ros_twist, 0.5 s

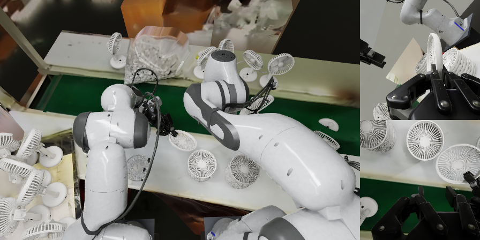R 425 -121 279, -10 4 -99, 5 100 4, 48. L 424 14 164, -72 -70 3, -41 38 -83, 11. Camera 26 -1 1052, 47 -1 -88, -3 -100 0

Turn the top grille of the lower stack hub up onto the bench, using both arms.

right_twist: {linear: {x: 0.050, y: 0.108, z: 0.055}, angular: {x: 0.45, y: -0.04, z: 0.86}}
right_gripper: {position: 0.055}
left_twist: {linear: {x: 0.027, y: 0.043, z: 0.025}, angular: {x: 0.72, y: 0.73, z: 0.00}}
left_gripper: {position: 0.000}
